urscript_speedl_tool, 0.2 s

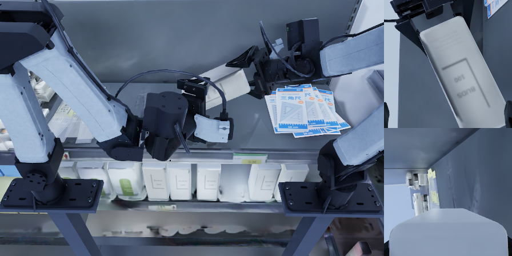R 116 434 635, -80 42 42, 42 90 -10, 71. L 30 420 515, 49 11 86, 3 99 -14, 98. Camera 581, 0 70 71, 100 0 0

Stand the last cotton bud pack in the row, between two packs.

speedl(in_tool([-0.047, 0.017, -0.030, 0.38, 0.08, 0.61]), a=5) # right
rq_move(121) # right
speedl(in_tool([0.010, -0.006, 0.060, 0.03, -0.05, 0.02]), a=5) # left
rq_move(0) # left
